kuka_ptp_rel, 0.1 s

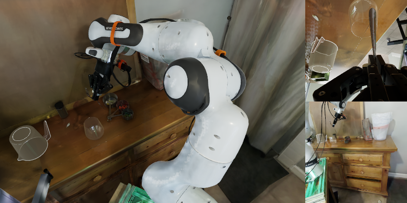R joints -18 25 75 -107 9 102 -110, 254 477 241, -57 13 -81, -23 -97 0, 8. Camera -198 -13 860, 62 30 -73, 42 -91 -1

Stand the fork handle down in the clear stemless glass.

PTP_REL {A1 0.10, A2 -0.33, A3 0.82, A4 -1.02, A5 0.41, A6 1.11, A7 0.49}
GRIP(0.4)
